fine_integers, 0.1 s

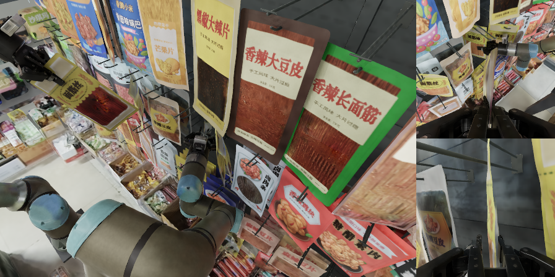R 583 92 1127, 82 55 -15, 54 -83 -11, 24. L 243 346 1419, 45 -40 -80, -67 -74 0, 2. Camera 93 -370 1816, 50 45 -73, 67 -74 1
58284,9226,112712,-20308,-4972,-16892,2393,24313,34588,141881,25945,-10022,8730,232

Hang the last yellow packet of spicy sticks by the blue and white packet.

58815,9742,112712,-19748,-5354,-16279,31,24313,34579,141877,25945,-10037,8735,0
